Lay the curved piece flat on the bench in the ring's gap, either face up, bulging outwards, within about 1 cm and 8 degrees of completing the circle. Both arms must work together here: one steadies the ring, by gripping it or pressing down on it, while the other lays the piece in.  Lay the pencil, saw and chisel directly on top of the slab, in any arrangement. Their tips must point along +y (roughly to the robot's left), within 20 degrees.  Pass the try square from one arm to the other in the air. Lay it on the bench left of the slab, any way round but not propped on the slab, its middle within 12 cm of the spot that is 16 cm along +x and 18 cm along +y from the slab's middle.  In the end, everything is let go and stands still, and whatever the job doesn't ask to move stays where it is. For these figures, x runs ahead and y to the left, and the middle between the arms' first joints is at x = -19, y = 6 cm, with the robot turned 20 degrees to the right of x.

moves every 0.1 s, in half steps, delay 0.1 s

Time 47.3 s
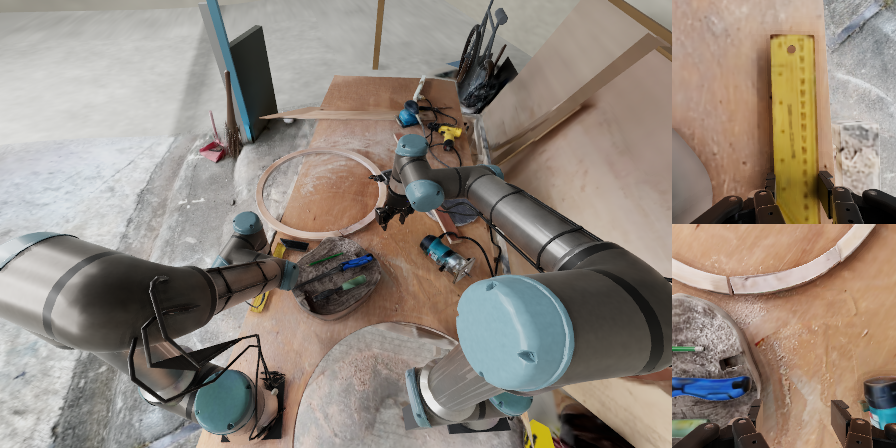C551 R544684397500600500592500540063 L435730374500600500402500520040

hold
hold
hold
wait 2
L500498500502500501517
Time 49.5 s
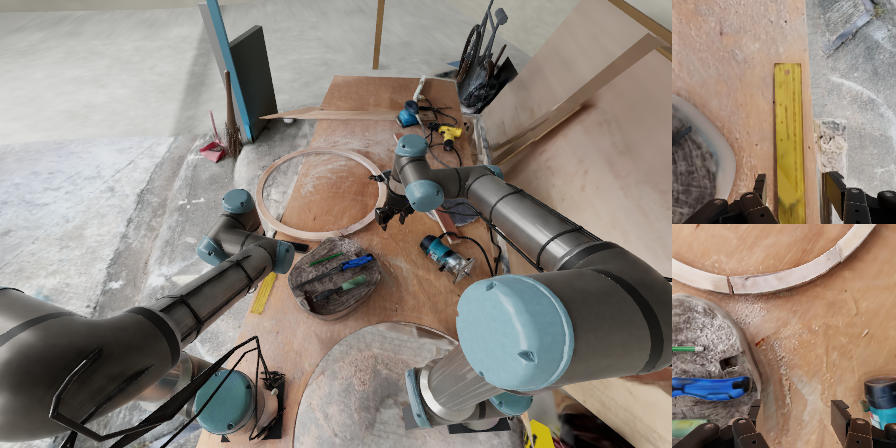C551 R543684397500600500592500540063 L435708374500600500402500520057

hold
hold
hold
hold
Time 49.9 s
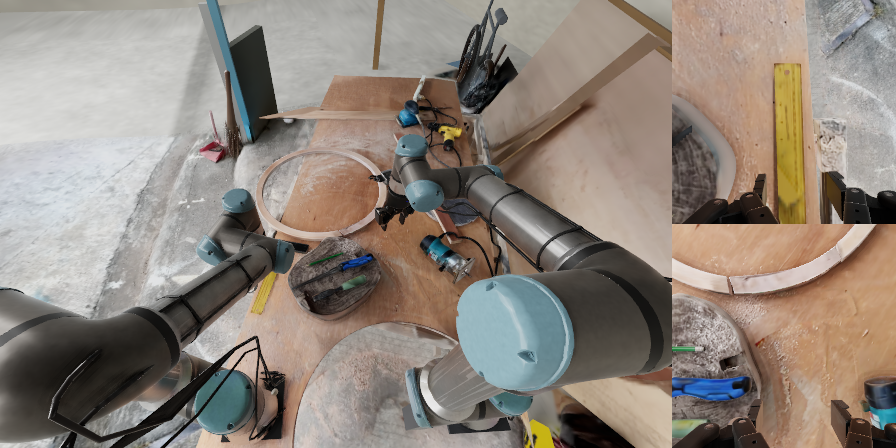C551 R543684397500600500592500540063 L435707374500600500402500520057

hold
hold
hold
hold
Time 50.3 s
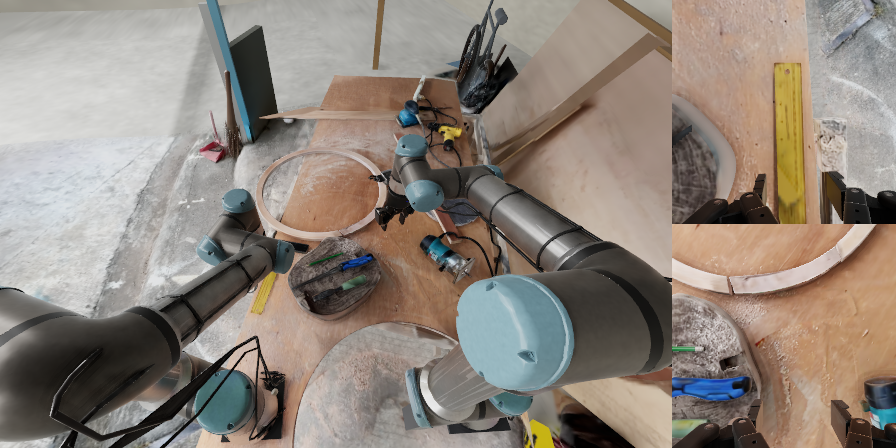C551 R543684397500600500592500540063 L435708374500600500402500520057

hold
hold
hold
hold
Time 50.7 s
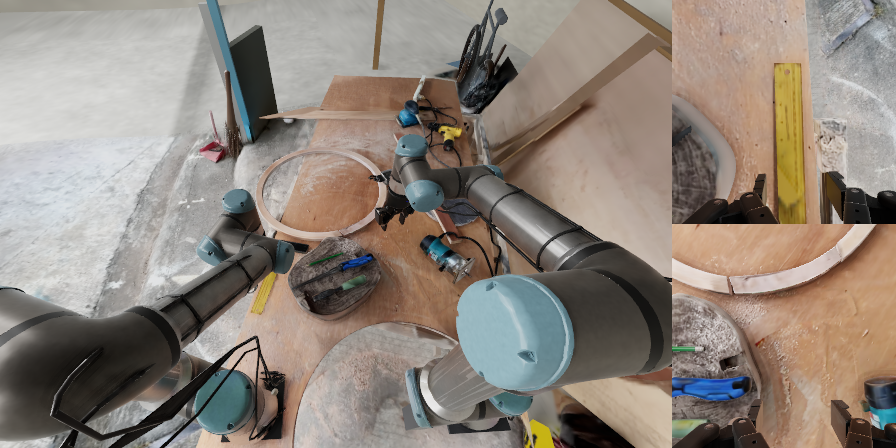C551 R543684397500600500592500540063 L435708374500600500402500520057

done
